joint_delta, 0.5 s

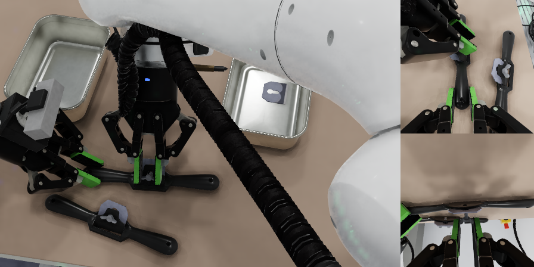R joints 48 37 -7 -83 28 86 34, 345 55 40, -66 -1 -75, 2 -100 0, 24. L joints -96 -58 97 -162 46 166 50, 352 145 17, 2 -70 -71, -100 -3 0, 26. Camera -35 -59 752, 54 5 -84, 10 -99 0

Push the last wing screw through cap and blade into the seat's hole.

R496510500517498493499484 L500500500500500500500482
